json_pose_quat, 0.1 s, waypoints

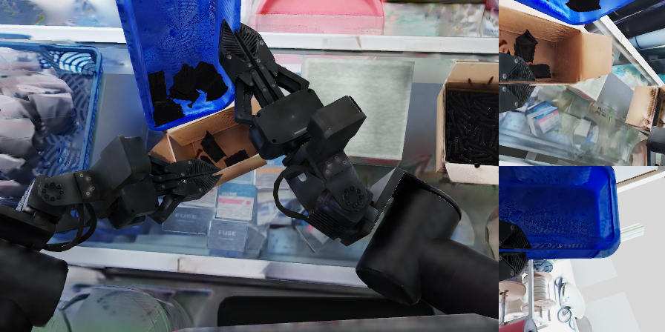R 452 111 223, 85 52 4, 51 -81 -31, 2. L 306 161 64, 29 -65 -70, -92 -40 0, 2. Camera 152 -4 860, 21 13 -97, 3 -99 -13
{"right": {"position": [0.452, 0.111, 0.223], "rotation": [0.301, -0.688, -0.082, -0.655], "gripper": 0.002}, "left": {"position": [0.306, 0.161, 0.064], "rotation": [0.210, 0.773, -0.505, 0.322], "gripper": 0.002}}

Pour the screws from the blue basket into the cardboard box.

{"right": {"position": [0.454, 0.103, 0.214], "rotation": [0.322, -0.688, -0.037, -0.649], "gripper": 0.000}, "left": {"position": [0.306, 0.161, 0.065], "rotation": [0.211, 0.773, -0.507, 0.319], "gripper": 0.000}}
